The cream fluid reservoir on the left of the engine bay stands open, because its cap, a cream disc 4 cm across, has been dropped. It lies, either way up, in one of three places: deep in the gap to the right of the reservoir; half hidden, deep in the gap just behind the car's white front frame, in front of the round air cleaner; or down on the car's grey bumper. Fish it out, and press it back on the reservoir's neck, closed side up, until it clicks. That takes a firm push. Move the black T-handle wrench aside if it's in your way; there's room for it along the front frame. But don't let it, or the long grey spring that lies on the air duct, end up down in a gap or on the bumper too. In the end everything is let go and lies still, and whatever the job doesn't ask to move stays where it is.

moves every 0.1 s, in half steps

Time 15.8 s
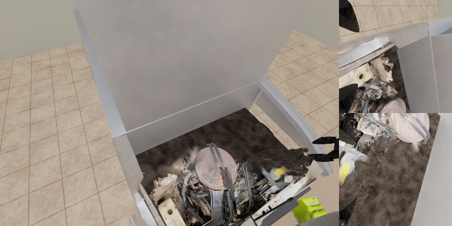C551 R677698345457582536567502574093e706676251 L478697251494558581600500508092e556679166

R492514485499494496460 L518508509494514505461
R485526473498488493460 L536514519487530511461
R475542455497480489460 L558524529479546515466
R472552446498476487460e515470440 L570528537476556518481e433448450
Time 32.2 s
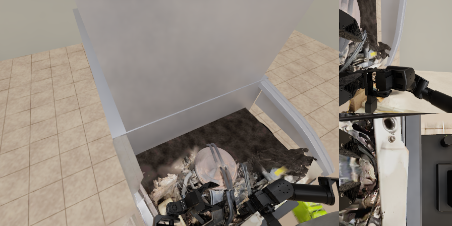C551 R608779288502600500410501457047e684685285 L561708297594518531531500405059e502669196

R498504499
R498506501
R498506501
R498506501
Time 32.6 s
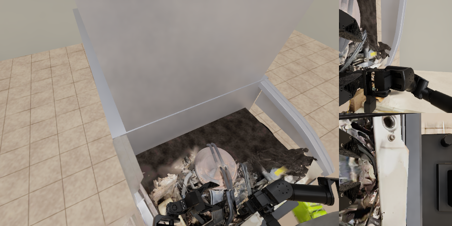C551 R607780288502600500410501457047e683685285 L561708297594518531531500405059e502669196

R498506499
R499506502
R498506499
R498506501
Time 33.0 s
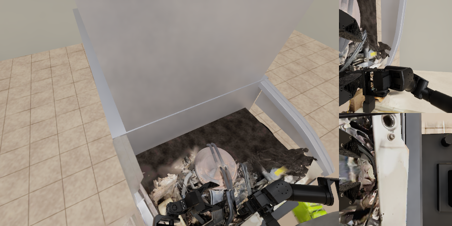C551 R607781288502600500410501457047e683685285 L561708297594518531531500405059e502669196

R498506499
R499506502
R498506501
R498506501
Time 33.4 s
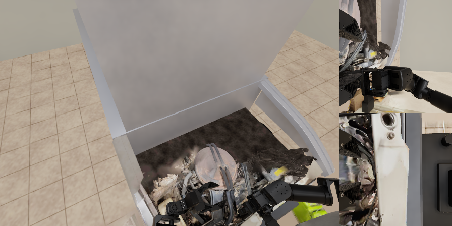C551 R607782288501600500410501457047e683685285 L561708297594518531531500405059e502669196

R498504499
R498506499
R498506499
R498506501
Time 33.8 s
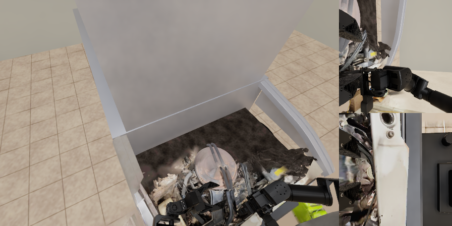C551 R607784288502600500410501457047e682685284 L561708297594518531531500405059e502669196

R498506501
R498506501
R500506500
R498506501
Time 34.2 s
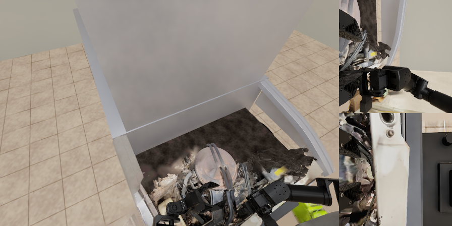C551 R607785288501600500410501457047e682685284 L561708297594518531531500405059e502669196

R498506499
R498504501
R498506501
R498506501
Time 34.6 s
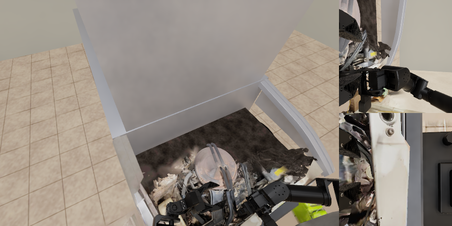C551 R607786288501600500410501457047e681686284 L561708297594518531531500405059e502669196

R498506499
R498506501
R498506501
R498504501
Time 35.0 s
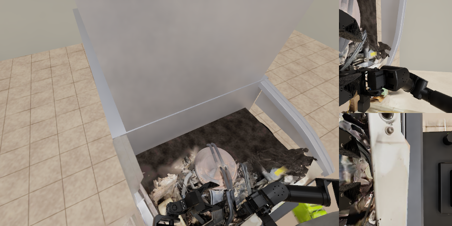C551 R607787288502600500410501457047e681686284 L561708297594518531531500405059e502669196

R498504499
R498506501
R499506502
R499506502
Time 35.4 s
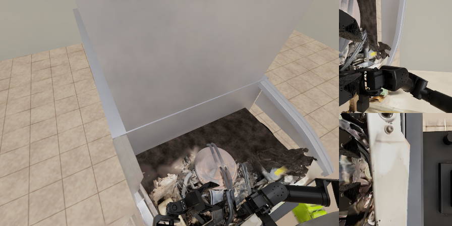C551 R607788288501600500410501457047e680686284 L561708297594518531531500405059e502669196

R498506501
R498506501
R498506501
R498506499
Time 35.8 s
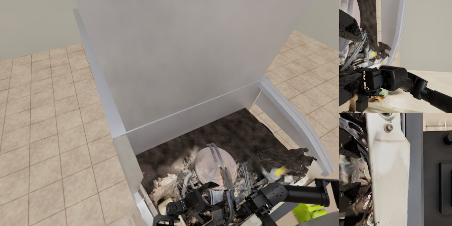C551 R607789288502600500410501457047e680686284 L561708297594518531531500405059e502669196

R498504499
R498506501
R498506501
R498504501
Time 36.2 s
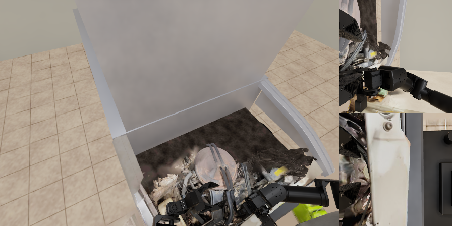C551 R607790288502600500410501457047e679686284 L561708297594518531531500405059e502669196

R498504501
R498506501
R498506501
R498506501
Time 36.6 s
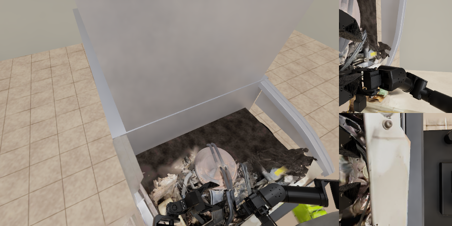C551 R607791288502600500410501457047e679687284 L561708297594518531531500405059e502669196

R498506501
R498506499
R498506499
R498506501
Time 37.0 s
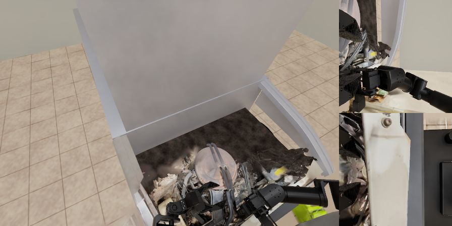C551 R607792288502600500410501457047e678687284 L561708297594518531531500405059e502669196

R498506501
R499506502
R499506502
R498504501
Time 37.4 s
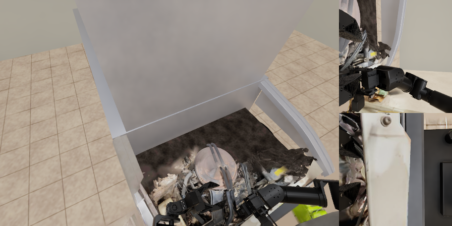C551 R607794288502600500410501457047e678687284 L561708297594518531531500405059e502669196

R498504501
R498506501
R499506502
R498506501
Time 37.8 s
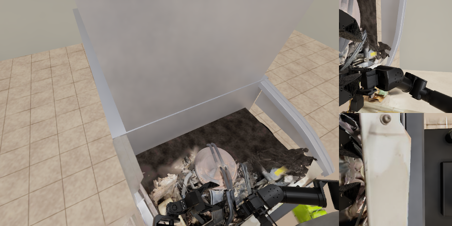C551 R607794288502600500410501457047e677687284 L561708297594518531531500405059e502669196

R498506501
R498504501
R498504501
R498506501
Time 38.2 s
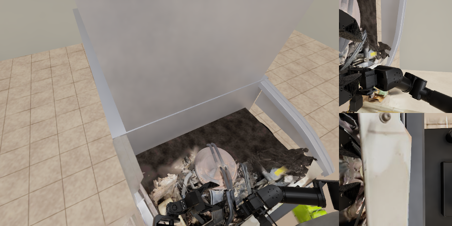C551 R607796288501600500410501457047e677687284 L561708297594518531531500405059e502669196

R499506502
R499506502
R498506501
R498506499
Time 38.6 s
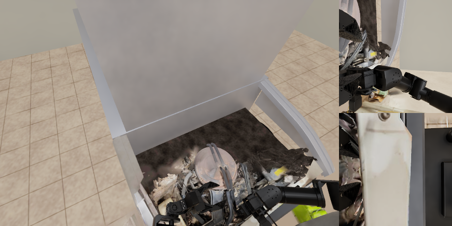C551 R607797288501600500410501457047e676687284 L561708297594518531531500405059e502669196

R498506501
R499506502
R498504501
R498506499
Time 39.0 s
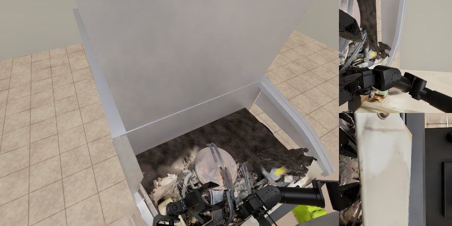C551 R607798288502600500410501457047e676688284 L561708297594518531531500405059e502669196

R498506501
R499504502
R499504502
R498506501
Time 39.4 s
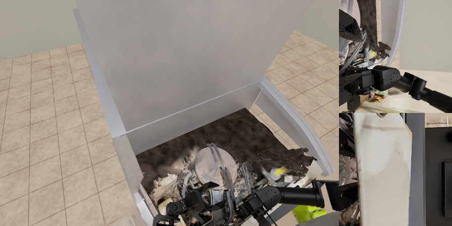C551 R607799288502600500410501457047e675688284 L561708297594518531531500405059e502669196

R498506501
R498506501
R498506501
R498506501
